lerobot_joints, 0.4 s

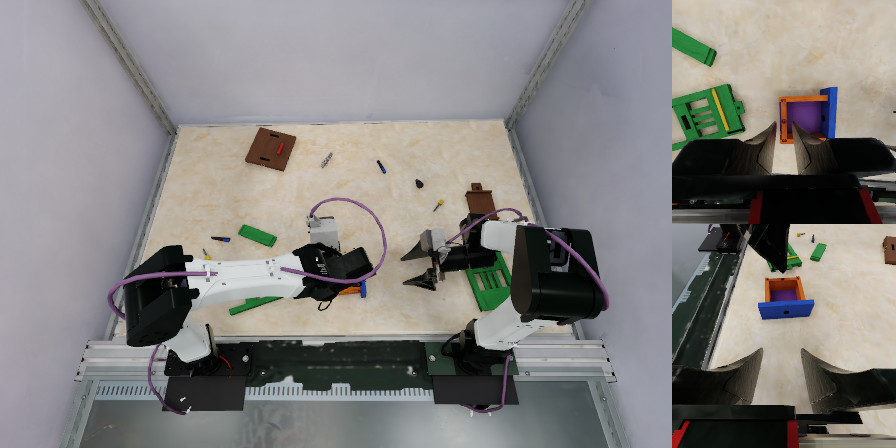R joints -5 92 36 -49 -72 -106, 200 -170 64, 0 96 -29, 100 0 0, 59. L joints -69 97 62 -41 -42 -69, 201 27 78, 68 5 -73, 9 -100 1, 24. Camera -108 -19 862, 48 3 -88, 0 -100 -3
{"right_j1.pos": -4.8, "right_j2.pos": 91.9, "right_j3.pos": 36.5, "right_j4.pos": -48.9, "right_j5.pos": -71.9, "right_j6.pos": -106.4, "right_grip.pos": 68, "left_j1.pos": -69.5, "left_j2.pos": 96.9, "left_j3.pos": 62.2, "left_j4.pos": -40.9, "left_j5.pos": -41.6, "left_j6.pos": -68.9, "left_grip.pos": 27}

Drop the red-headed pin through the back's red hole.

{"right_j1.pos": -4.8, "right_j2.pos": 91.9, "right_j3.pos": 36.5, "right_j4.pos": -48.9, "right_j5.pos": -71.9, "right_j6.pos": -106.4, "right_grip.pos": 68, "left_j1.pos": -67.3, "left_j2.pos": 92.0, "left_j3.pos": 60.5, "left_j4.pos": -43.4, "left_j5.pos": -39.7, "left_j6.pos": -67.6, "left_grip.pos": 27}
